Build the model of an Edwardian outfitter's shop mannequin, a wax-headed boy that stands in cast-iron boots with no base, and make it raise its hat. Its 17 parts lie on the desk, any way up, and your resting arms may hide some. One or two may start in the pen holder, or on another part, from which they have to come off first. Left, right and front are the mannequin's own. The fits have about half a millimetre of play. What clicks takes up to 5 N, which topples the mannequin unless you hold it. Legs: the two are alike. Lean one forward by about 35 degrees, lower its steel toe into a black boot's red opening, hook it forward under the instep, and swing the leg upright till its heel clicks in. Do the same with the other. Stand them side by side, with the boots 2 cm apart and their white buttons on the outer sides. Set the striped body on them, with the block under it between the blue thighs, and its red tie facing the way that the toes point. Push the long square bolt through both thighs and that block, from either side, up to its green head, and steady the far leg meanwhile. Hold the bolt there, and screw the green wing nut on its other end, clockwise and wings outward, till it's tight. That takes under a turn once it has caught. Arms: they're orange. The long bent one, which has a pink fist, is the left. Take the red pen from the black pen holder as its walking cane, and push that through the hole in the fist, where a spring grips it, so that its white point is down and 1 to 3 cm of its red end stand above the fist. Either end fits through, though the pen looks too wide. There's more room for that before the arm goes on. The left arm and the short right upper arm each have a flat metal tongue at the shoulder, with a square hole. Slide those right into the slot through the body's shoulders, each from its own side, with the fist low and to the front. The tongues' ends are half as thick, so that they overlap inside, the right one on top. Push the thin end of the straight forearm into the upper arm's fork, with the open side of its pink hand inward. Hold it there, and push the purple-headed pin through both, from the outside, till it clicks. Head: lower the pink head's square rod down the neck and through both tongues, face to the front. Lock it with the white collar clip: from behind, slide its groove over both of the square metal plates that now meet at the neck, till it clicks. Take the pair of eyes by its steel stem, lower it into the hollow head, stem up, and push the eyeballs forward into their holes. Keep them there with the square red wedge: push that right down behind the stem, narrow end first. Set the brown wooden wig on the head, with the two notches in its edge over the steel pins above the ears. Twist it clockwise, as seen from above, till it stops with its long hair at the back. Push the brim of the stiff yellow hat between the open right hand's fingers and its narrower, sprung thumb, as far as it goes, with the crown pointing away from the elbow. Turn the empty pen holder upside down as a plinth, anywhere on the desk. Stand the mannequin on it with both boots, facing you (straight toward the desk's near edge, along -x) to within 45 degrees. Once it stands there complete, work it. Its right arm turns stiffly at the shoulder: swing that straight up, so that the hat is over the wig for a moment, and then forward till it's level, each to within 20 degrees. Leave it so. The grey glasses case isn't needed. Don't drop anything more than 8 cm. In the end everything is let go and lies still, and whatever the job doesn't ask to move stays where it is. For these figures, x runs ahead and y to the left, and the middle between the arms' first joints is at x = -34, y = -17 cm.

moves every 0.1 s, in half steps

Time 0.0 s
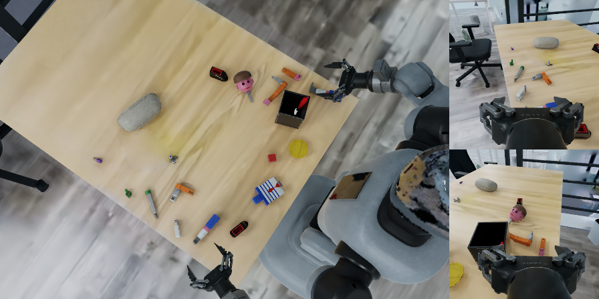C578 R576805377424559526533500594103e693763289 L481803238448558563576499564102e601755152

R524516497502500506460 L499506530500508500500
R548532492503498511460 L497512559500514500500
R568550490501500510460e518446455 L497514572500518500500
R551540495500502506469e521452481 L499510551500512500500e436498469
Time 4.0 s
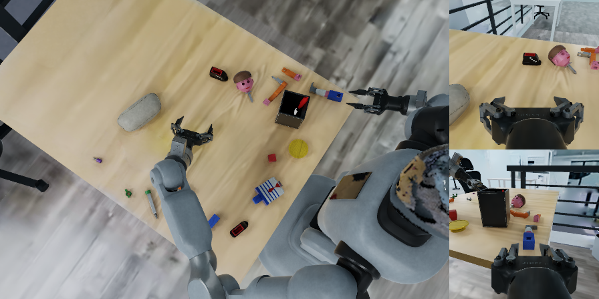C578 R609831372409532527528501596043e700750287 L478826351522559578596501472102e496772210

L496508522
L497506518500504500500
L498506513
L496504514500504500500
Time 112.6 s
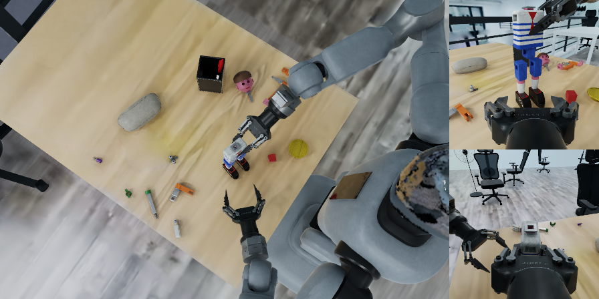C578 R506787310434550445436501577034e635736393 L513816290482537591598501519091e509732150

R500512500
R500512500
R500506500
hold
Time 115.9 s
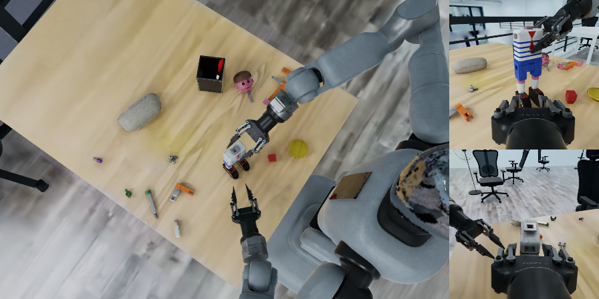C578 R505797310434551445436500577053e634739392 L513816290482537591598501519034e509732150

L500500500500500500486
hold
hold
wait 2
R506496507 L470502497494500502500
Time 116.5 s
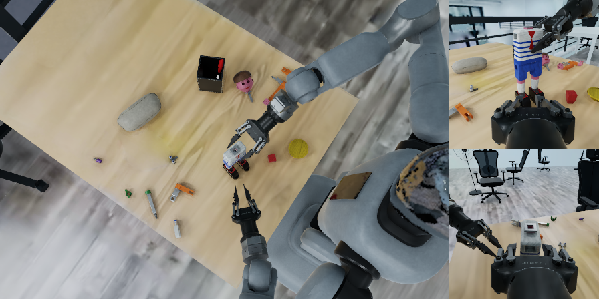C578 R506797310434551445436500577053e634739392 L513817290482538591598500519026e509731150

R512490513 L441506493487500504500
R515486514 L420502491486500508500
R509488510 L444498496492500507500
R518480518 L442500495492498507500
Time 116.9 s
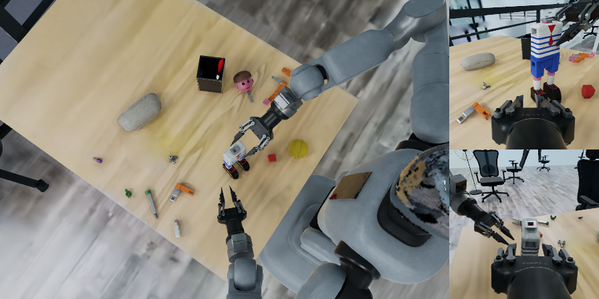C578 R509795312434551445436500577053e638737392 L501818288480545587598505519026e508727150

R531472528 L435504492489498503500
R536468537 L420502491487498506500
R525476526 L442500495491498505500
R516498533502504499500 L444500494490496503500
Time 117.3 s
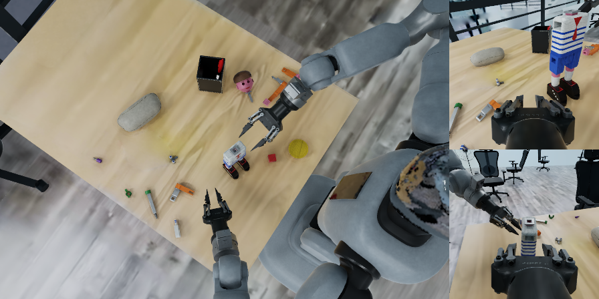C578 R515791318434551445437500577053e647732391 L489819287478552583598508520026e507726150

R515514542502506499500 L435502492488496502500
R517524551501508498500 L420500491489496503500
R514522540501506498500 L439500493493496504500
R507534536503506497500e515510493 L441500493494496502500
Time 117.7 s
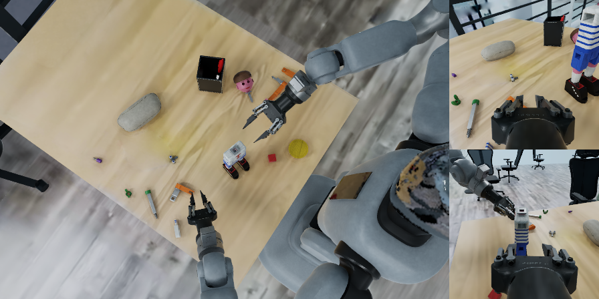C578 R518795325432552449440500580053e652730390 L476820285476558578597511522026e507726150

R501546537503508497500e507516494 L436504494491494498500
R498554542501510496500 L418502491490492501500
R497538532501506498500 L444498496494496502500
R499540532501506498500 L442500495496494499500
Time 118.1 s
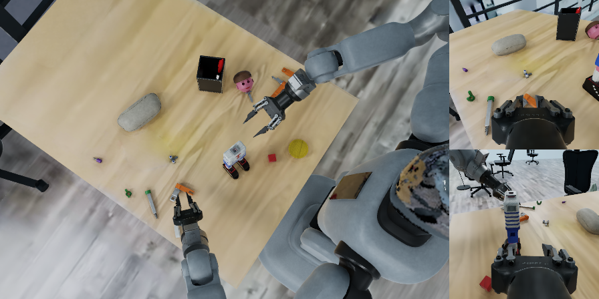C578 R518803332431554453444500583053e653732389 L464821284474562573596511525026e506729152

R498546536501508498500 L434504495495492497500
R498558542503510495500 L418500491494492500500e498532509
R499540530501506498500 L441500493496494499500e502526506
R499538530501506498500 L441502493497492497500
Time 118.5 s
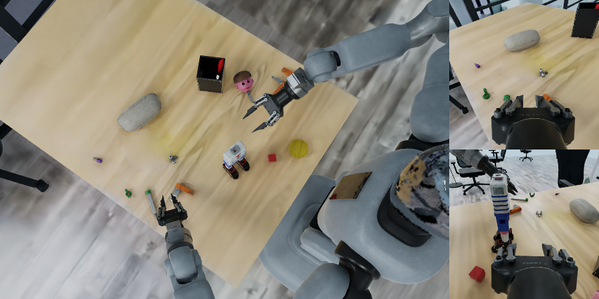C578 R518812339429556457448500585053e652734389 L452822283472566570595510529026e505734153

R498548536503508497500 L437506492496492495500
R499558540503510497500 L418500491495490497500
R500542529501506498500e498520494 L439500491498492499500
R500540529501506496500e498522494 L441498493499492496500
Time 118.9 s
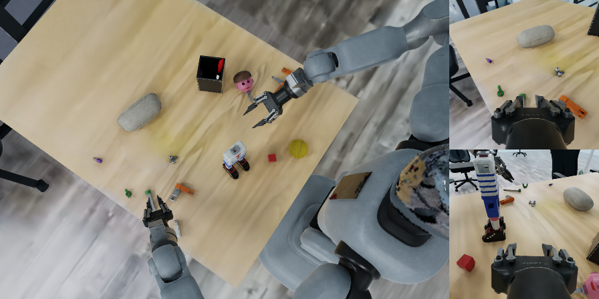C578 R518821345428558461452500588053e651736388 L440823281470569566594508534026e503738157

R494544537501510498500 L433502491498492494500
R498550540501510498500 L424500491499490496500
R499540532501506498500 L439502491499492496500
R499520517 L453504497501494496500
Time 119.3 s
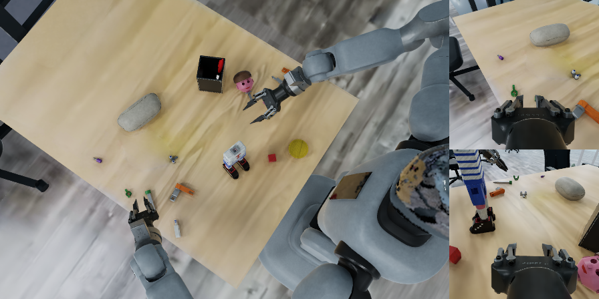C578 R518829352427559466457500590053e651739388 L429824280470570564592504539026e501743161

R497506505 L459506502
L465508502499496498500
L471508500
L477506501501496498500
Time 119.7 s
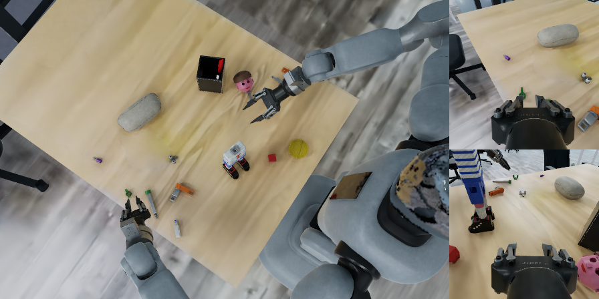C578 R518829352427560466457500590053e650739388 L423826281469571564591503541026e499746164

L481504499
L484504501
L484502501e490492507
L486504502500498500500e488490508
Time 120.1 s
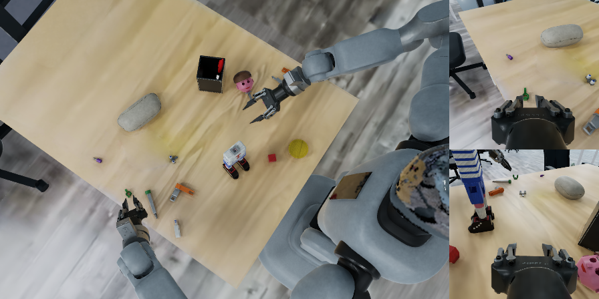C578 R518829352427560466457500590053e650739388 L420827281470571564591501542026e498746166

L485502500
L487500498
L494498500
L497496503
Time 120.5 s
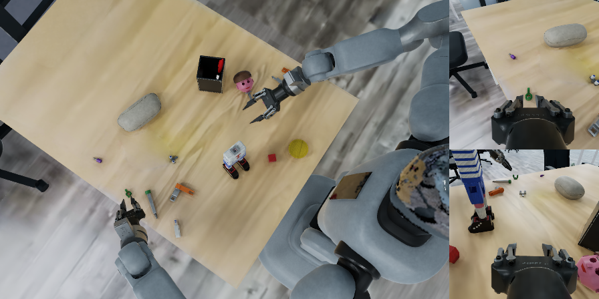C578 R518829352427560466457500590053e650740388 L418827281469571563590501543026e497746167

L499496502
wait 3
L492512515
L487524527
L492522521501498498500
L489518514
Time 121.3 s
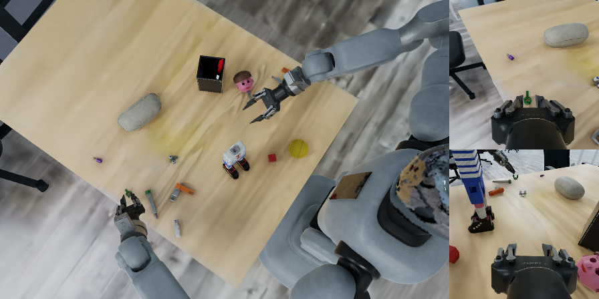C578 R518829352427560466457500590053e650740388 L417831285469571564590501543026e496750171

L488516514
L490518516
L491514511
L492510507e491494511
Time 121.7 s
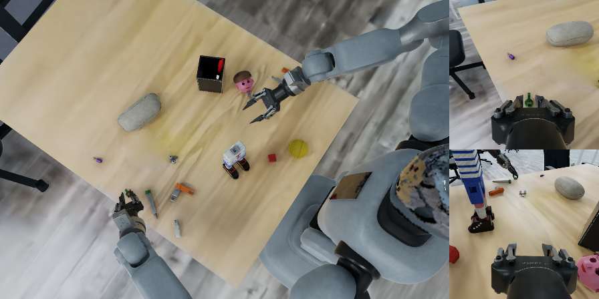C578 R518829352427560466457500590053e650740388 L415834288469571564590500543026e495752175

L494508508e490492509
L493508506
L492508507
L495508510
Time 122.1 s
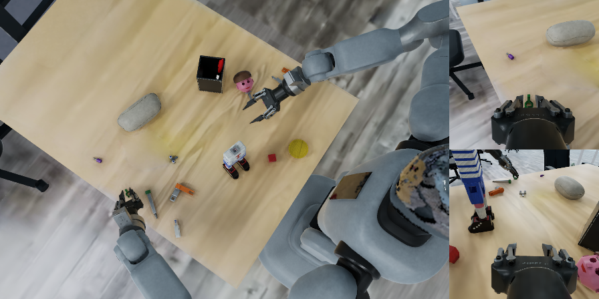C578 R518829352427560466457500590053e650740388 L414836289469571563590500543026e494752176

L495506506
L496502501
hold
hold
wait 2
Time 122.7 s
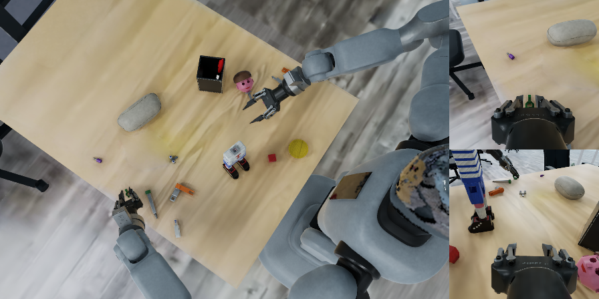C578 R518829352427560466457500590053e650740388 L414836289469571563590501543026e493752177

L501500502500500500475
L501500502500500500475
L500500500500500500485
hold
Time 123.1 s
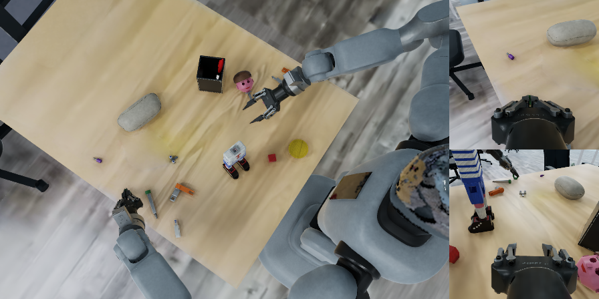C578 R518829352427560466457500590053e650740388 L414836290469571564590501543005e493752177

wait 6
L500482500
L500466500
L524450518500508500496
L548444536500516500496
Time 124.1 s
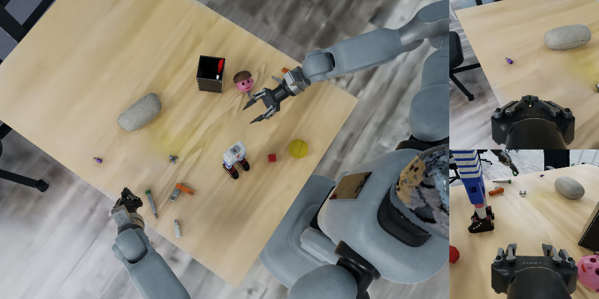C578 R518829352427560466457500590053e650740388 L417830291471571564591501540005e493750176

L564462547501520498496
L566486545501520498496
L567500541499520498496
L545498530499512498496
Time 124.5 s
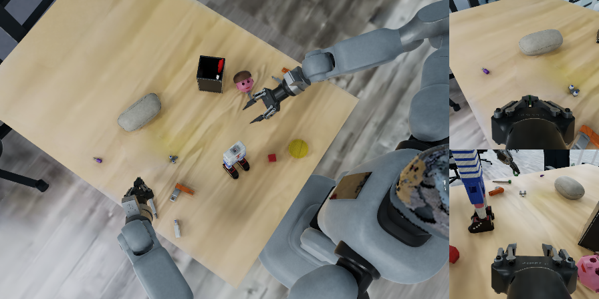C578 R518829352427560466457500590053e650740388 L428827299481571567596499528005e492749176

L545496532501512498496
L555500538499516498496
L568500546499520498496e488494514
L545496532502512499496e490490509
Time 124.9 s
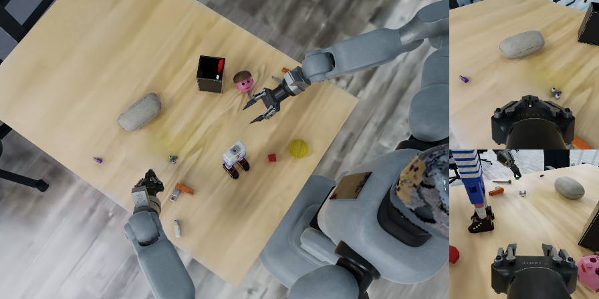C578 R518829352427560466457500590053e650740388 L438827306488571569598498518005e491749179

L542498529502512499496
L554500534500516500496
L566498545499518498496
L547498532499512498496
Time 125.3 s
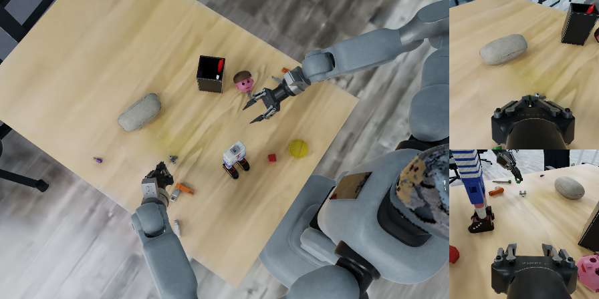C578 R518829352427560466457500590053e650740388 L448826313495571570600498509005e489749181

L544498528502512499496
L554500534500516500496
L568498546502518499496
L545496532502512499496
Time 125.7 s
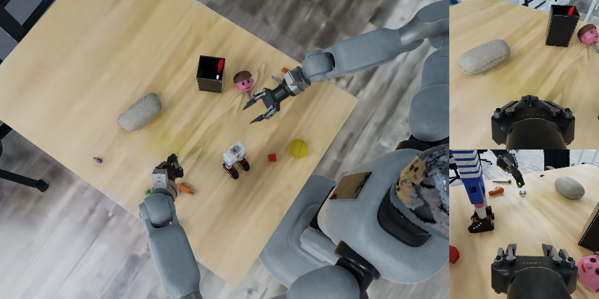C578 R518829352427560466457500590053e650740388 L458827319502571570600498499005e488750185

L544500527500512500496e489494518
L553498536500514500496e487494525
L568496544500518500496
L546498528500512500496
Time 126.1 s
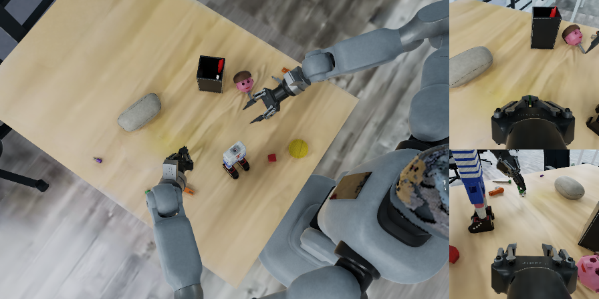C578 R518829352427560466457500590053e650740388 L468826326509571570599498489005e486750190

L544498527500510500496
L554500534500514500496
L570498546502518499496
L544500528500512500496
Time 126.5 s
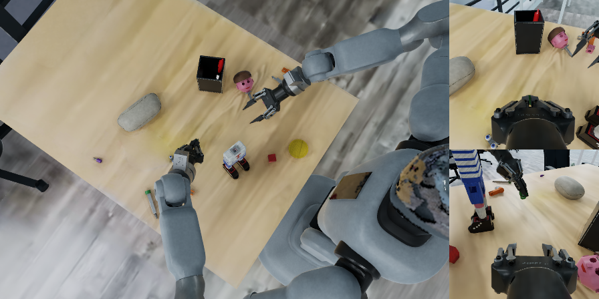C578 R518829352427560466457500590053e650740388 L478826332515571569598498480005e485752195

L541500525500510500496
L552498534501512502496
L567500542501516502496e489498541
L546498528500512500496e488490529
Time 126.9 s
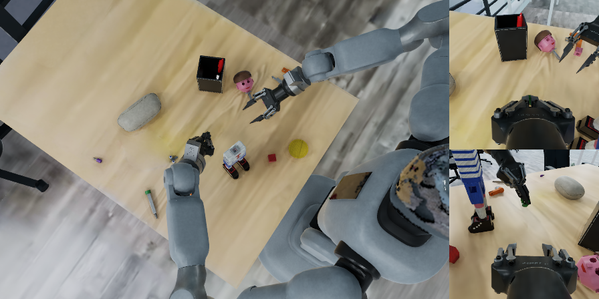C578 R518829352427560466457500590053e650740388 L488827339521571567596499472005e484752201

L537498524501510502496
L539502526501510502496
L544502528500510500496
L534500521500508500496
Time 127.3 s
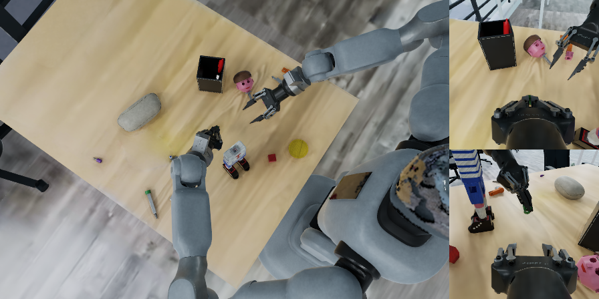C578 R518829352427560466457500590053e650740388 L496826344525571566594500465005e483753206

L524502516501506502496
L520504511
L513508509500504500496e492486515
L507512504e491484513
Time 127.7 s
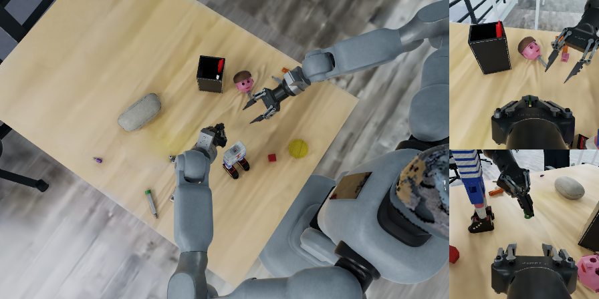C578 R518829352427560466457500590053e650740388 L499828346526571566593501462005e482752209

L501514504
L503514503
L506512505
L507514502
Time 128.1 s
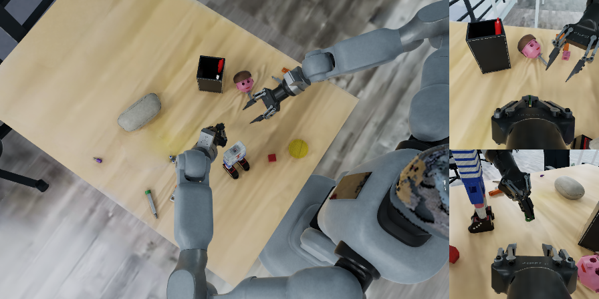C578 R518829352427560466457500590053e650740388 L499830347526571566592501462005e482752210

L504510501
L502506501e495490506
Le495488504
hold
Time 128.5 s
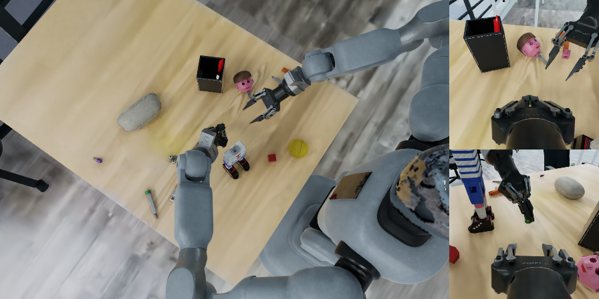C578 R518829352427560466457500590053e650740388 L500831347526571565592501462005e482751211

hold
hold
L502506499
L502514499
L502518499498502501496
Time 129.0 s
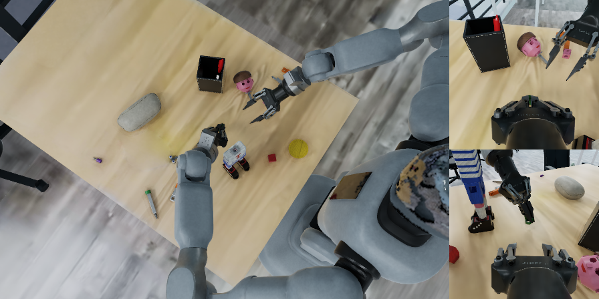C578 R518829352427560466457500590053e650740388 L500832347526571565592501462005e482751211

L501512498
L500508500
L498510501
L499514498
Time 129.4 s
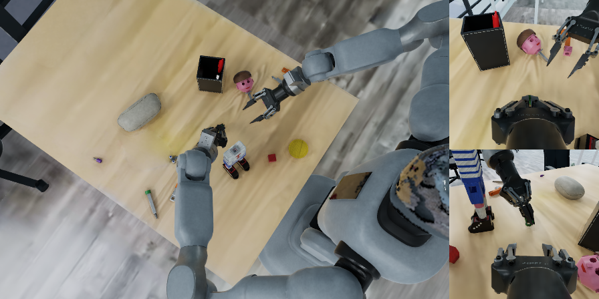C578 R518829352427560466457500590053e650740388 L500834347526571565592501461005e482751212

L501514498e497494503
L501510498e495492504
hold
hold
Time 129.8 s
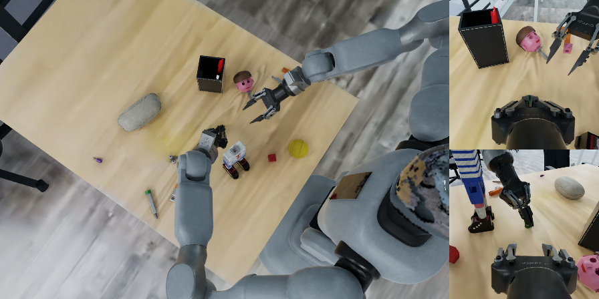C578 R518829352427560466457500590053e650740388 L500836347527571565592501461005e482751213

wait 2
L500500500501500502521
L500500500501500502521
L502500499500500500517
L504500499500500500505
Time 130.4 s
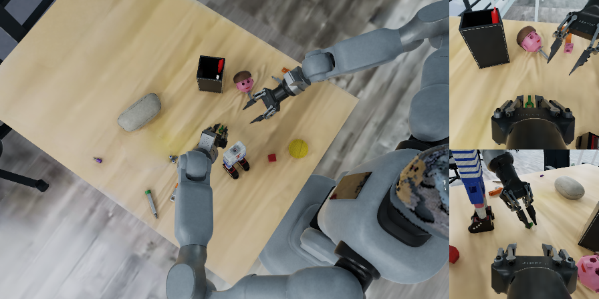C578 R518829352427560466457500590053e650740388 L499836347526571565592502462024e482751213

hold
hold
hold
L498488488
L491478478
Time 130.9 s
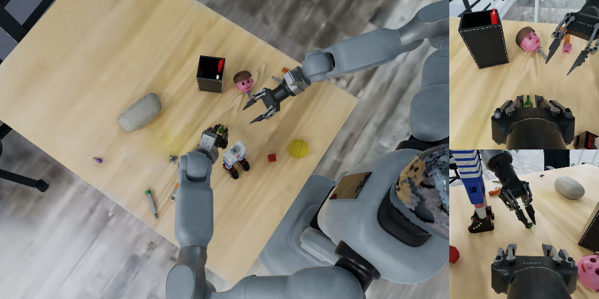C578 R518829352427560466457500590053e650740388 L500835345526571565592502461024e481750211

L474458454495498497500
L462444436492494494500
L450458438488492493500
L452482445485490492500
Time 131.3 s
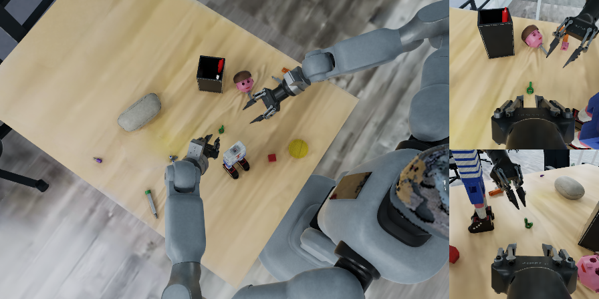C578 R518829352427560466457500590053e650740388 L492827333527575561594495465024e480743202

L450494452485488492500
L441498449483488493500
L441496449481488491500
L441498449481486493500
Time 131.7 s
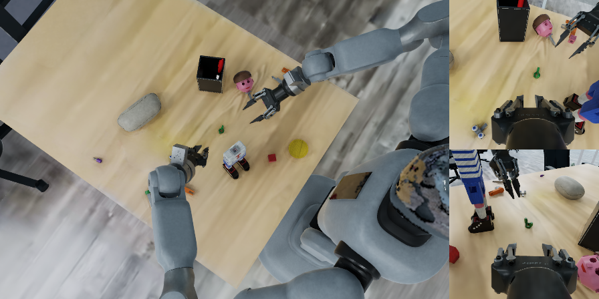C578 R518829352427560466457500590053e650740388 L482826323527580553595485474024e479739200

L440500447483486493500e491462492
L442498446483486493500e491460497
L438498446482486495500
L442498446481486493500
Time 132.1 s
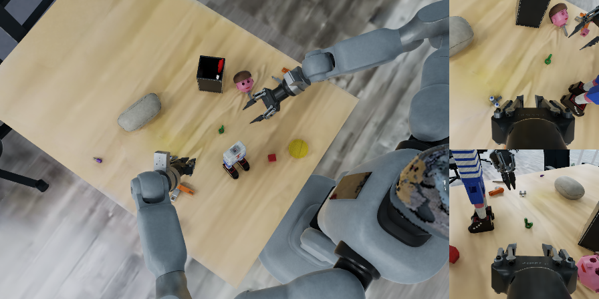C578 R518829352427560466457500590053e650740388 L472826313527585545596477485024e477732199

L442500446481486493500
L440500447482486495500
L440498445482486497500
L442498446482486497500
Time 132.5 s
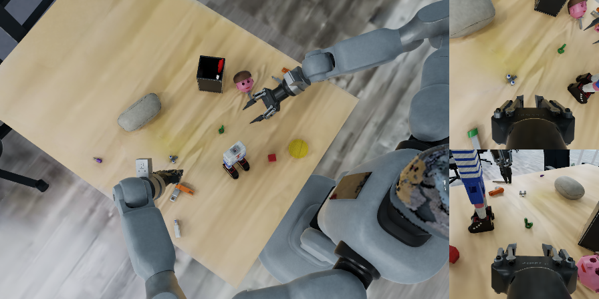C578 R518829352427560466457500590053e650740388 L461825302527589537596472498024e475722201

L442500446480486498500e491432532
L442500446480486498500e493434538
L440498445480486498500
L439498443482484497500
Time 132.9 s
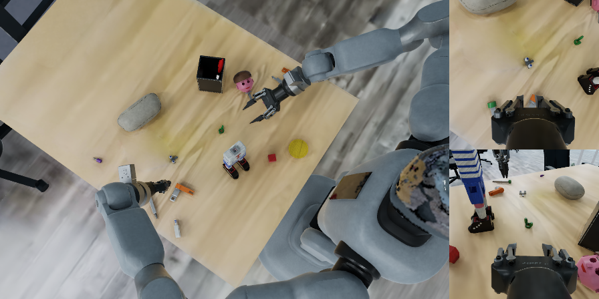C578 R518829352427560466457500590054e650740388 L451825292527592528594469511024e474710208

L438496446483484499500
L443498448484486501500e499458546
L452496458485488500500e501466546
L460498464487492500500
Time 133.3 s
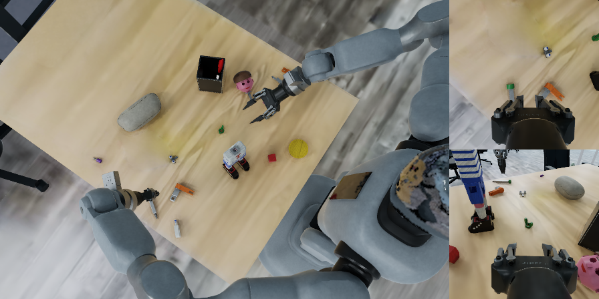C578 R518829352427560466457500590054e650740388 L442825283526594521592469523024e474704215

L467504472490492501500
L475508478492492500500
L482510480494494500500
L485508484494496500500e503490530
